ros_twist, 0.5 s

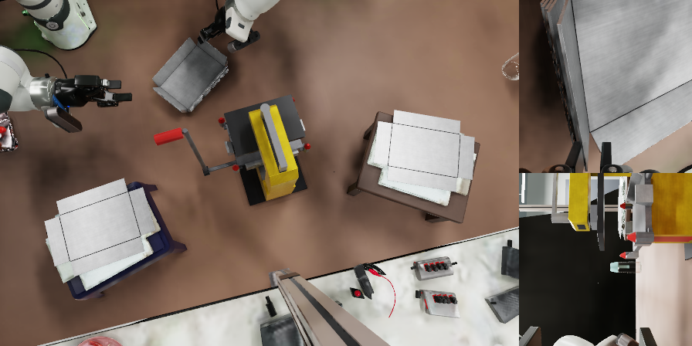R 396 -303 232, 19 98 0, 0 0 -100, 70. L 186 -70 79, -17 -64 -75, 51 -71 48, 16. Camera 872 -43 1078, -20 5 -98, 23 97 0

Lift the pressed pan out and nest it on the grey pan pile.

right_twist: {linear: {x: 0.001, y: 0.000, z: 0.000}, angular: {x: 0.00, y: 0.01, z: 0.00}}
right_gripper: {position: 0.070}
left_twist: {linear: {x: 0.066, y: 0.126, z: 0.114}, angular: {x: -0.09, y: -0.05, z: 0.00}}
left_gripper: {position: 0.031}
